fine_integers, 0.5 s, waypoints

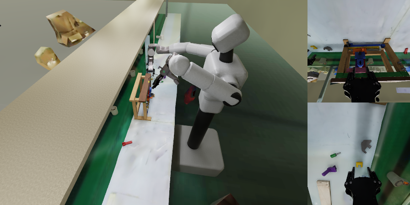R 521 -425 65, 2 3 -100, 99 13 2, 48. L 435 -83 202, 51 1 -86, -4 100 -1, 41. Camera 303 798 906, 10 -70 -71, -99 -15 0
52058,-42507,6478,-20617,-23580,-562,4827,43507,-8305,20179,-582,26107,42,4123

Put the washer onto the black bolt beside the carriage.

51944,-44334,5645,-20465,-23836,-70,4758,43506,-8301,20178,-584,26107,41,4148
